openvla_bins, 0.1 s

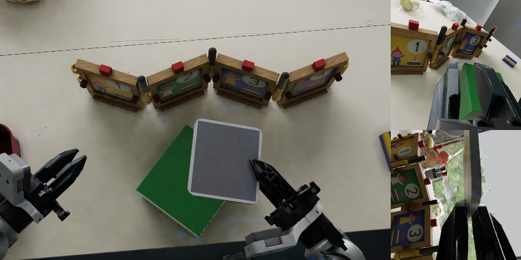R 84 51 723, -66 -74 15, 19 -35 -92, 4. L -178 42 772, 66 -66 35, 73 45 -52, 16. Camera 946, 0 -28 -96

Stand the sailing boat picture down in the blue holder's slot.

138 128 133 118 123 137 0 124 127 128 134 115 123 51
